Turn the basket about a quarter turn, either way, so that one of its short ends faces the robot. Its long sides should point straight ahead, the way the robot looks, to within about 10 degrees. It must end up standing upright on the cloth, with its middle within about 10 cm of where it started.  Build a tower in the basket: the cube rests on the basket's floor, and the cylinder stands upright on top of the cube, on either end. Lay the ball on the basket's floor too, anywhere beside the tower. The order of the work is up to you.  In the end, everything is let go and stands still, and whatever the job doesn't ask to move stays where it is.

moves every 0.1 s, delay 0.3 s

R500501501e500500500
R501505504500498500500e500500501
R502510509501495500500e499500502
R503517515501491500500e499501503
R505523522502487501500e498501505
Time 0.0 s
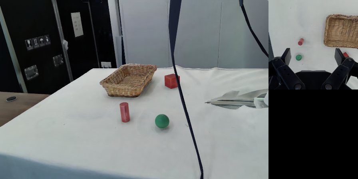C522 R467499427495600498526503596088e584421393

R508529528502484501500e498501507
R511534532503481501500e499501508
R514538534503479500500e499501510
R517542535503477500500e499501511
R520544537504474500500e500501512
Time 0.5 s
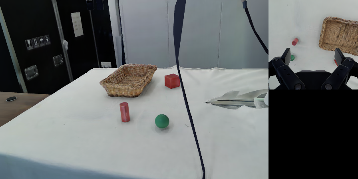C522 R469506432495600499514502599088e584421394

R523546538504472500500e500501512
R527547538504471500500e502501513
R530547536504470500500e503501513
R533547534505469500500e504501514
R535546532505468501500e505500514
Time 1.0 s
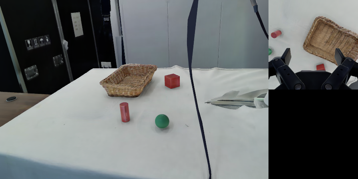C522 R475522446494600500483499599088e583422398

R537545529504468501500e506500514
R538543526504468501500e507500514
R539540523504469500500e507500514
R538537520505470500500e508500513
R537534516505471500500e508500512
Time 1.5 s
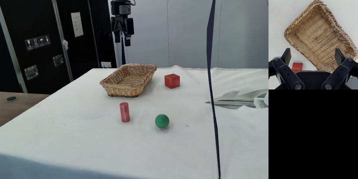C522 R486541458493600501447495584088e583422404

R535531513504472501500e508500512
R533528510504473501500e509500511
R531525509504476501500e509500510
R528521507504478501500e508500508
R525517505504481501500e507499507
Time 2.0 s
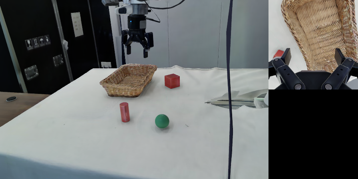C522 R500555466491600502420491559088e585423409

R520513503503484500500e507499505
R516510502503487500500e506499504
R511506502502491500500e504499503
R507503502502494500500e503499501
R504501502502496500500
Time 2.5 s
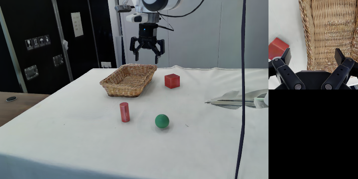C522 R508563468489599503408489538088e587423412

R503500502501497500500
R503500502
R503500502
R503500501
R503500501
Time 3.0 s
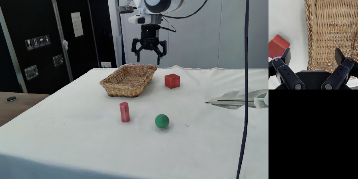C522 R510564468489599504406488533088e588423413

hold
hold
hold
hold
hold
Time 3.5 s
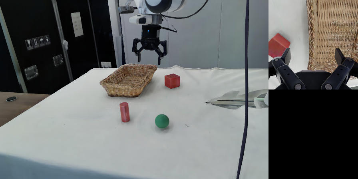C522 R511564468489599504406488531088e588423413

R498510501500500500472
R496521503500500500472
R495535503500500500473
R494547504500501500489
R494547504
R493543504
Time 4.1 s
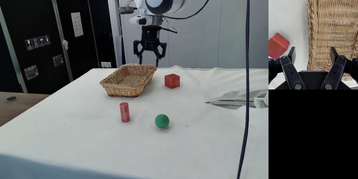C522 R510565468488599505405488530066e587424414

R491531504
R490520504
R491510505500502499460
R492504504500503499460
R494502504500503499460
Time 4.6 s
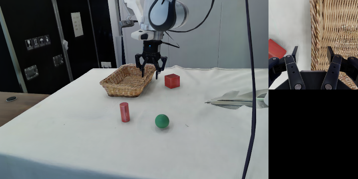C522 R510580468488599504405487529060e581430423

R495502503500503499460
R496503503500502499472
R497503502500502499481
R498504501500502498481
R499505499499501498481
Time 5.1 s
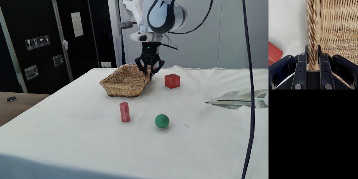C522 R509580469487599504405487529019e580431424

R500505498
R501506498
R502506498
R502506498
R499498496499504499490
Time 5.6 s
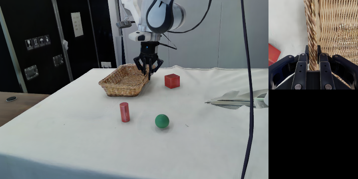C522 R508580470487599505406486531018e579431423

R496490493499508499490
R489486488499518499490
R484482485499526499490
R480483483499532499490
R478484482500534499490
